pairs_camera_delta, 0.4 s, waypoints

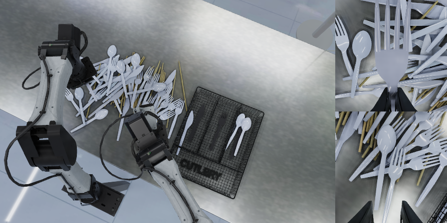R -58 59 902, -8 -23 97, 97 -22 3, 29. L -280 -105 928, -3 19 98, 86 -49 12, 8. Camera 1002, 0 -23 -97

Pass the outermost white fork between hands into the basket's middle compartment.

R: position x=-130 y=-56 z=-11 rotation rx=+18.0 ry=-10.2 rz=-11.1 grip=+3 | L: position x=+0 y=-1 z=-7 rotation rx=+2.1 ry=-2.0 rz=-2.0 grip=-8
